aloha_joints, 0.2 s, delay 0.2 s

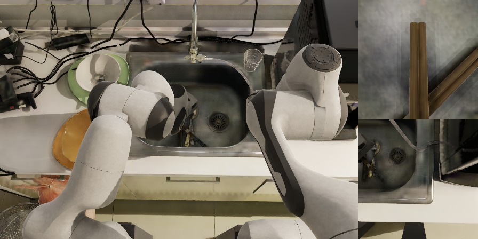R joints -1 -43 1 -156 -1 116 44, 328 -252 551, 5 -2 -100, 2 -100 3, 78. L joints -20 63 -3 -108 -3 170 -19, 497 28 39, -4 -5 -100, 71 -70 0, 13. Camera -27 3 1343, 38 2 -92, 2 -100 -1
[-0.358, 1.092, -0.056, -1.891, -0.051, 2.960, -0.339, 0.17, -0.013, -0.756, 0.016, -2.728, -0.014, 2.021, 0.771, 1.00]

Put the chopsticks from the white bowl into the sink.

[-0.348, 1.009, -0.063, -1.957, -0.053, 2.943, -0.336, 0.53, -0.013, -0.756, 0.016, -2.728, -0.014, 2.021, 0.771, 1.00]
